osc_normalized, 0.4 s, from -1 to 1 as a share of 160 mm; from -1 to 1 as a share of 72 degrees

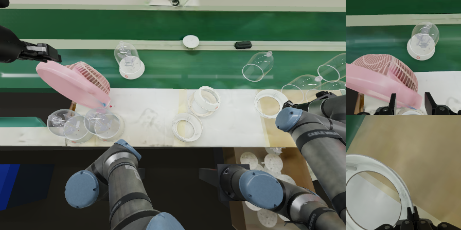R 301 -532 109, 22 1 -98, -83 -53 -19, 3. L 376 361 413, 48 -2 -88, -2 -100 1, 40. Camera 77 2 758, 33 -1 -94, 0 -100 1

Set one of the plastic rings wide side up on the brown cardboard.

[-0.340, -0.252, -0.115, 0.061, -0.014, -0.238, 0.99, 0.000, 0.000, 0.000, 0.000, 0.000, 0.000, 0.09]
